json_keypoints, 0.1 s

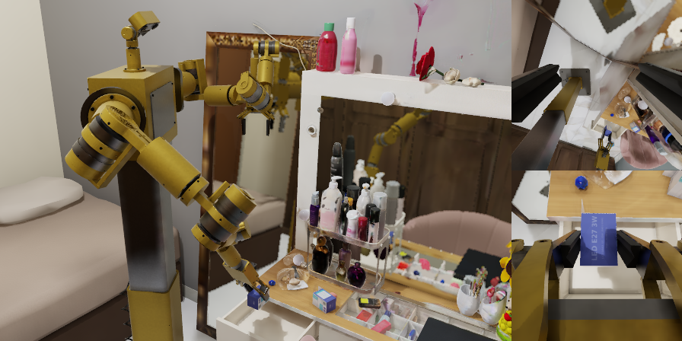R 356 -109 164, 28 48 -83, 87 -49 0, 46. L 285 491 557, -1 1 -100, 100 0 -1, 91. Camera 479 -1436 1104, -9 93 -34, 99 10 0
{"right": {"points": [322.5, -167.1, 263.9, 327.0, -92.9, 164.1, 384.2, -125.0, 164.5]}, "left": {"points": [285.7, 490.8, 676.6, 340.2, 491.6, 556.1, 229.2, 491.4, 557.0]}}

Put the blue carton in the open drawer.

{"right": {"points": [322.8, -166.5, 243.2, 328.9, -93.3, 143.4, 382.7, -124.0, 143.3]}, "left": {"points": [285.7, 490.8, 676.6, 340.3, 491.6, 556.2, 229.3, 491.4, 557.1]}}
